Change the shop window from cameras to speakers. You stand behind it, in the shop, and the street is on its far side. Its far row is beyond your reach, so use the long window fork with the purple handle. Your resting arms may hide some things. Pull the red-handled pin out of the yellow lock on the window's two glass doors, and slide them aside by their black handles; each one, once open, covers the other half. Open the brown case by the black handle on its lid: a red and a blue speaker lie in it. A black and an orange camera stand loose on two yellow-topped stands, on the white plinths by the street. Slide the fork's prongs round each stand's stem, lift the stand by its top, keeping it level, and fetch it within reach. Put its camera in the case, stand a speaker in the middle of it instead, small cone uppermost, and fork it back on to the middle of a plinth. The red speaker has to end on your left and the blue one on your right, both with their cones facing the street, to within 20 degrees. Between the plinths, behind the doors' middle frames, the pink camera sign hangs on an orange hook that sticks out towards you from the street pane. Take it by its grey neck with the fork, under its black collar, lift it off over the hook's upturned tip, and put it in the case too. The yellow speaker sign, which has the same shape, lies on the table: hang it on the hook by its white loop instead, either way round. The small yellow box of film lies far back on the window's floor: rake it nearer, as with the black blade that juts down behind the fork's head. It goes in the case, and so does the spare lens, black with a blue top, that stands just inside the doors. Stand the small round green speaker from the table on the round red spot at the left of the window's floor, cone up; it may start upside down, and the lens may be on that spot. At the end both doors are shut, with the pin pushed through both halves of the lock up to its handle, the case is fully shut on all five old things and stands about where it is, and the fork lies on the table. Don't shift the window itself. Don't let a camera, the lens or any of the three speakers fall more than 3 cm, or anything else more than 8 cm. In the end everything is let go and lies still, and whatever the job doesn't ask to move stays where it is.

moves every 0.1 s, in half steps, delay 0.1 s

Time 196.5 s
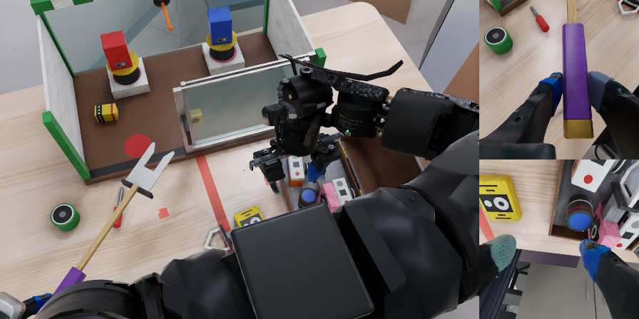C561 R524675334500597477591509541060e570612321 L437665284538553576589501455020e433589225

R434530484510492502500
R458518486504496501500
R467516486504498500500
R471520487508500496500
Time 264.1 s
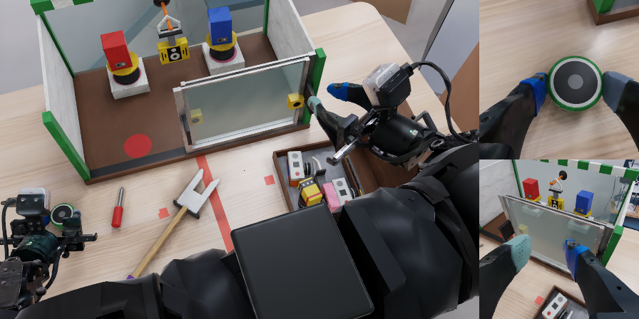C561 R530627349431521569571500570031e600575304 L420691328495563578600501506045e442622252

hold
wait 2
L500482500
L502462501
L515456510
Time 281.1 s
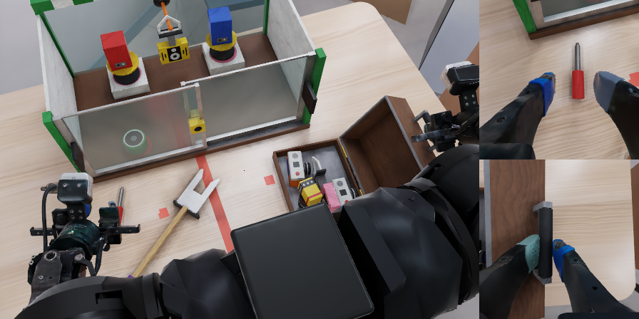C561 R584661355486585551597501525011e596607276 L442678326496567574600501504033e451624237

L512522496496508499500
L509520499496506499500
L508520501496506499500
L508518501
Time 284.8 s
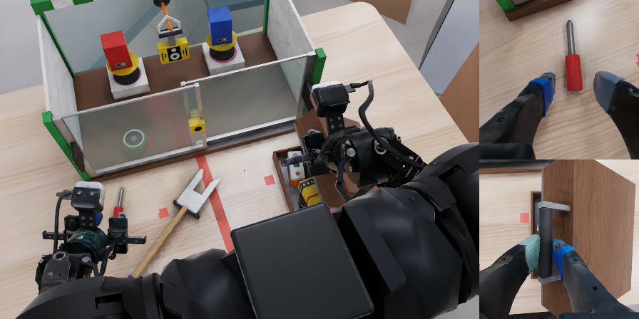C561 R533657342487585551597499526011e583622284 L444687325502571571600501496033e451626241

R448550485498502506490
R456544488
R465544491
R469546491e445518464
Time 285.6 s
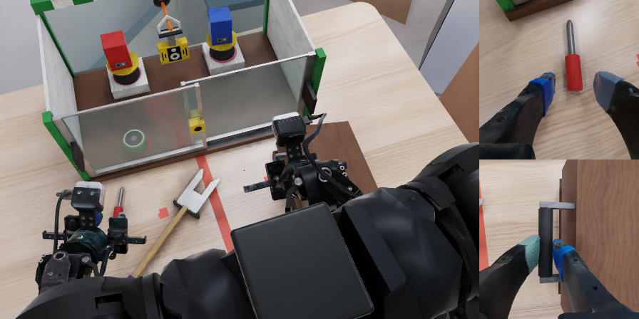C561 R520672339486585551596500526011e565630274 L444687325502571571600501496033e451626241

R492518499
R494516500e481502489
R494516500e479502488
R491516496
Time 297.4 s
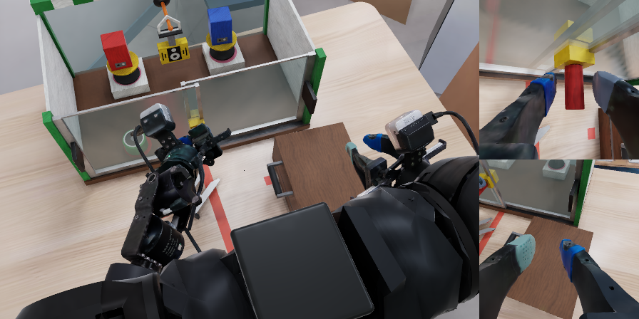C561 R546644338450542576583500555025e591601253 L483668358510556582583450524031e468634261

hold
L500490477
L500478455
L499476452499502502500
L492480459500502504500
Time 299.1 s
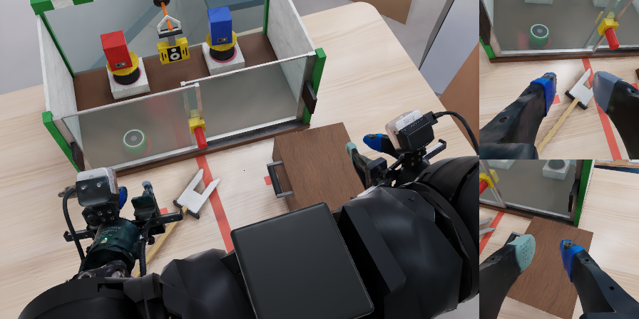C561 R546644338450542576583500555025e591601253 L462650322498547588597481513031e450615224

L472480455504506517500
L478486462501504513500
L484490468500504511500
L488490476502504507500
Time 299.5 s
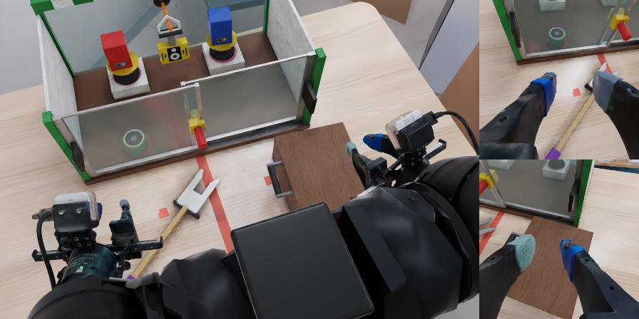C561 R546644338450542576583500555025e591601253 L455646314495544590599493509031e446604218

L492494480500504504500
L496494483500504504500
L495494485500504504500
L496494488500502504500
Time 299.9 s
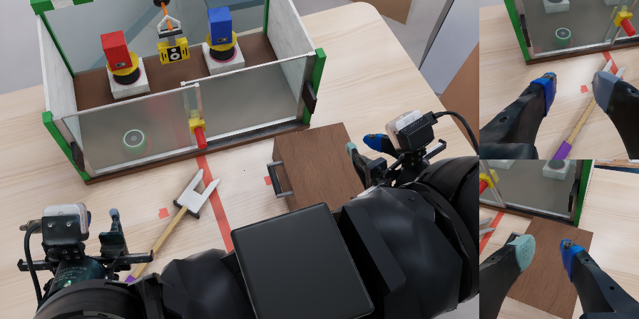C561 R546644338450542576583500555025e591601253 L453645310494543590600497508031e446599215

L496496488500502504500
L496496488
L497496490501502503500
L500498496
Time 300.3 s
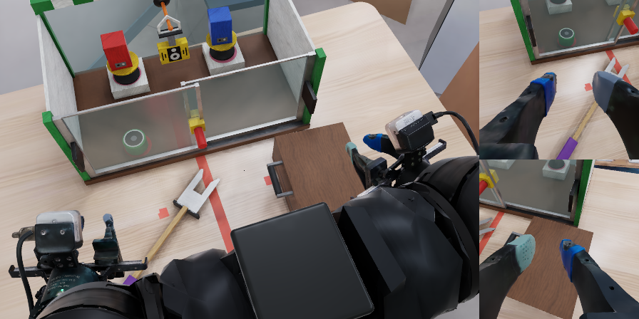C561 R546644338450542576583500555025e591601253 L451644308493542591600499508031e446596214

hold
hold
hold
L504500500
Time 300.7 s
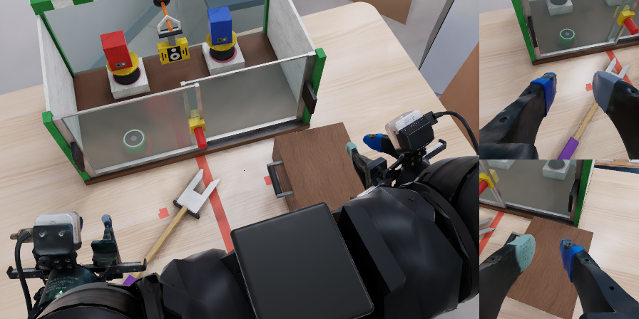C561 R546644338450542576583500555025e591601253 L451644307494541591600499507031e446596213

hold
hold
hold
hold
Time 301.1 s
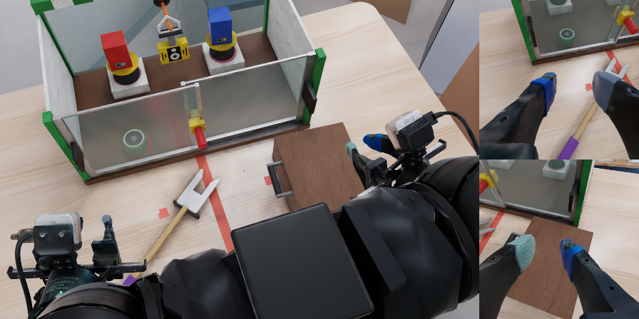C561 R546644338450542576583500555025e591601253 L451644307494541591600500507031e446596213

hold
hold
hold
hold
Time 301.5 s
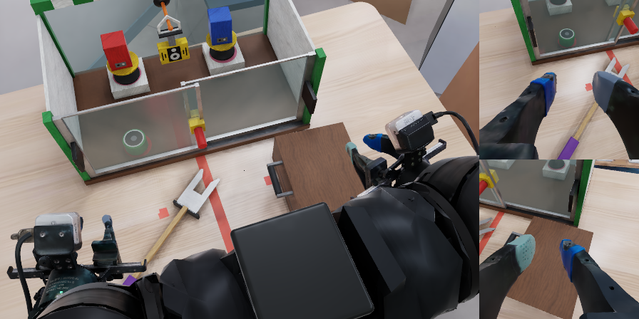C561 R546644338450542576583500555025e591601253 L451644307494541591600500507031e446595213

hold
hold
hold
hold
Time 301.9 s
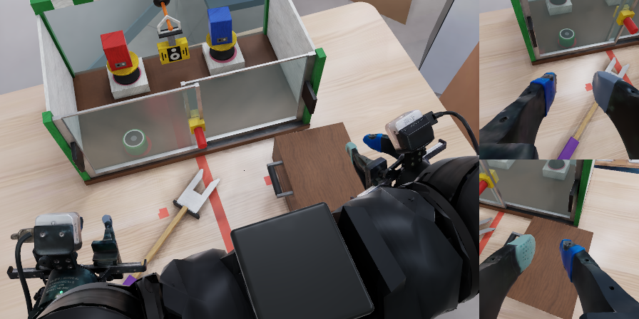C561 R546644338450542576583500555025e591601253 L451644307494541591600500507031e446595213

done
